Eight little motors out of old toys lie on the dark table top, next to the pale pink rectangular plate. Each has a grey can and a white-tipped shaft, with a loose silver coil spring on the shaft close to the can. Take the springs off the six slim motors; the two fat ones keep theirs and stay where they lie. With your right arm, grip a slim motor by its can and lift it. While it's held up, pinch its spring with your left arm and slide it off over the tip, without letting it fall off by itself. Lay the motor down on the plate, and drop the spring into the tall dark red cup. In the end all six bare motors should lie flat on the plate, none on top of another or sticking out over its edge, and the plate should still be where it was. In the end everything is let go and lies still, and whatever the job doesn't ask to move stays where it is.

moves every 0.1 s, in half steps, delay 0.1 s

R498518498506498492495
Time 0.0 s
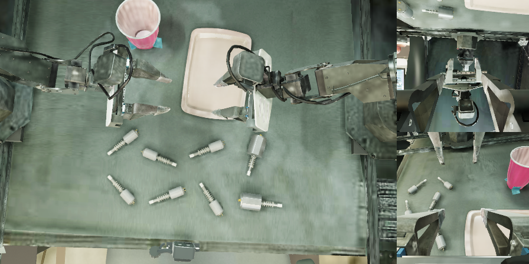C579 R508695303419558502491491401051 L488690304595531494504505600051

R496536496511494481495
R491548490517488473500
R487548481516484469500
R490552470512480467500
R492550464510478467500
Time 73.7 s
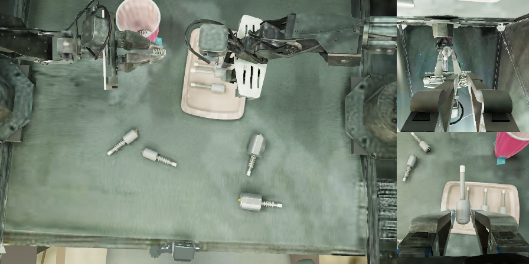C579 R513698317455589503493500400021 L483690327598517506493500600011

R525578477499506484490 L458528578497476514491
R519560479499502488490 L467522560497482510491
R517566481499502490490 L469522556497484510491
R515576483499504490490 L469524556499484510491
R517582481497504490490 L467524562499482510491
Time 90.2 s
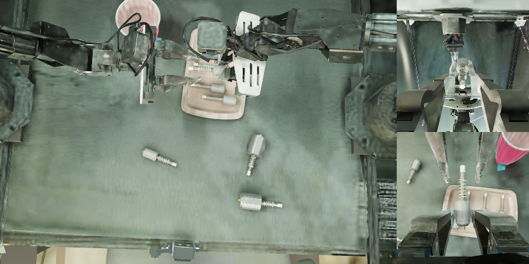C579 R511694317453588501497500400021 L503690317599513498502501600034

L516506499
L518504499
L512504501
L506502502
hold
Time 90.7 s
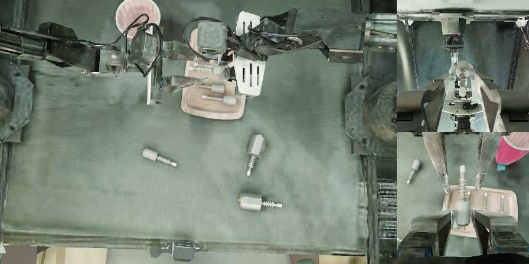C579 R511694317453588501497500400021 L506691317599513498502501600034

L500502500500500502473
L500502500500500502473
L500502500500500500484
hold
hold
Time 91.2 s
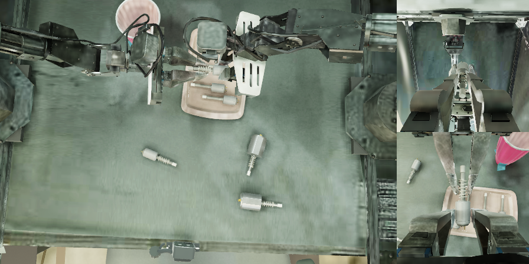C579 R511694317453588501497500400021 L506691317599514498502501600011

hold
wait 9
L484498499
L466496500
L440490501
L420488502
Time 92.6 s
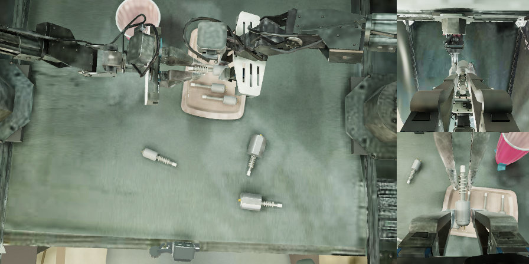C579 R511694317453588501497500400021 L504691317599513498502501600011

L430490504
L431496518500496502491
L428500532498492506491
L430502542498488506491
R504514506500502496490 L443512557496484508491
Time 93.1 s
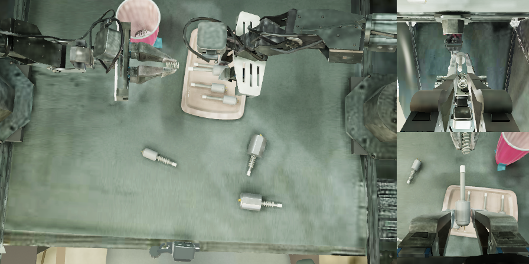C579 R511694317453588501497500400021 L489689320599514500500500600011

R511528509500504494490 L452522569497480512491
R515538513500506492490 L456526574497478512491
R521558519497506490490 L460526570497478512491
R527576523497508486490 L462526566497480512491
R531584526499508484490 L462524568497480512491
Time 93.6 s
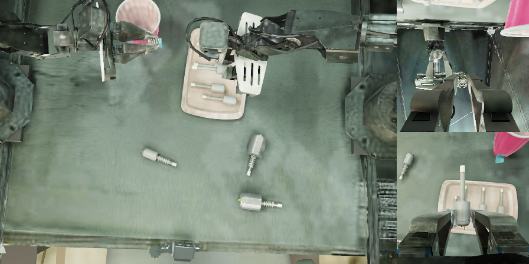C579 R514700320456590503493500400021 L480692333597521513487500599011

R523560515499504488490 L471518548496486508491
R519562513499504490490 L472518542496486508491
R519572515499504490490 L472518540496486508491
R523582515499506490490 L471520548496484508491
R517560511498504492490 L476518535496488506491
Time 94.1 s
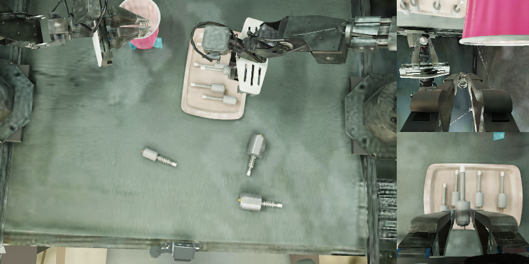C579 R518714324463593504489500401021 L476694344594526523477500597011

R512554505 L480516529496490506491
R508552502 L479516525496492506491
R506552500 L479516525496492506491
R506544500 L481514523498492506491
R506536498 L485512517498492504491
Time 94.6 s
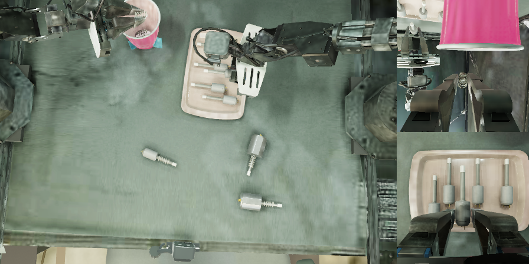C579 R520724325465593504487500401021 L473696350592529528471500596011

R506530498 L489508511498494502491
R506528498 L490508507
R508526498 L490508505
R506526498 L490510505
R508528498 L490508505
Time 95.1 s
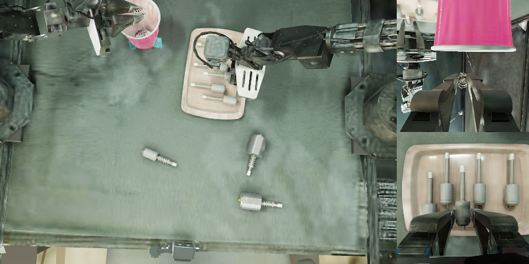C579 R520728325465593504487500401021 L472696351591529530469500595011

R506524498 L494506502
R506518498 L496504500
R506512498
R506510498 L500500500500500500525
R508510498 L500500500500500500525
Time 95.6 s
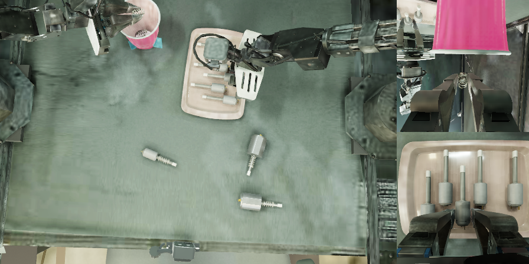C579 R520730325464593504487500401021 L471697351590530530468501595013

R508510498 L500500500500500500519
R504506498
R502504500
hold
hold
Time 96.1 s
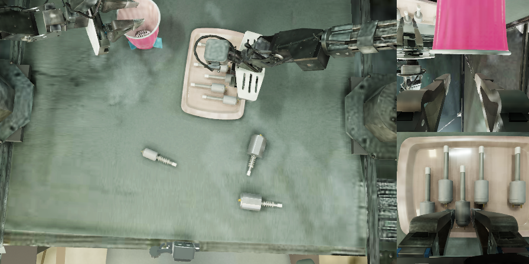C579 R521732325465594504487499401021 L471697351590530530468501595034

hold
hold
R500500500502500500514
R500500498500502498510
R500500498500502500506
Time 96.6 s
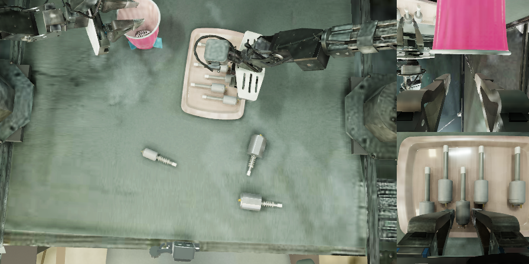C579 R521732325466594504487500401026 L471697351590530530468501595034

hold
hold
hold
hold
hold
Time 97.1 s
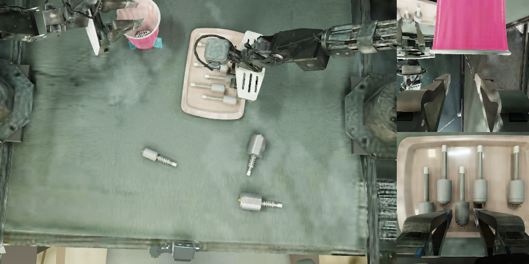C579 R521732325466594504486500401030 L471697351590530530468501595034

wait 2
R500468498
R500436496
R471414478500502498500
R442410459500506494500
R427438444500506492511
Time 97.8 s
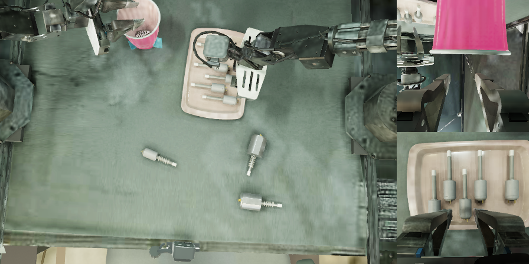C579 R520724323469595504484499401030 L471697351590530530468501595034

R427466444500506492511
R429488446497506490506
R429492448497508490500
R429494446497508490500
R429492444500508492500
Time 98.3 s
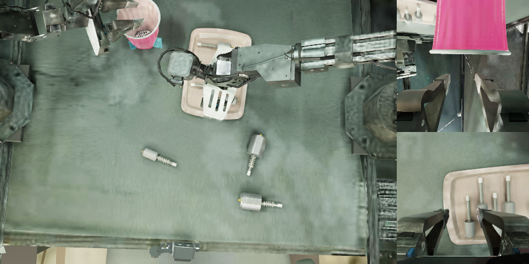C579 R506720310478598503478498403040 L471697351590530530468501595034

R427492444498508492500
R427490444498508492500
R429488444498508492500
R429488444498508492500
R429488444498508492500
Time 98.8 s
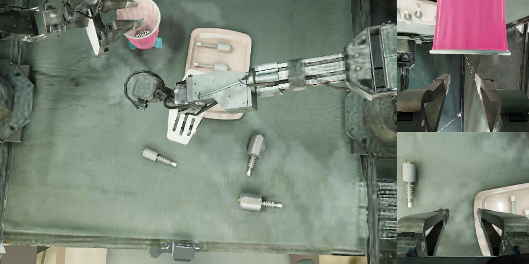C579 R493721298488599503471499404040 L471697351590530530468501595034

R429486442496510492500
R433492446496510492500
R441496453498508494500
R452496461498506496500
R458494470498504498500
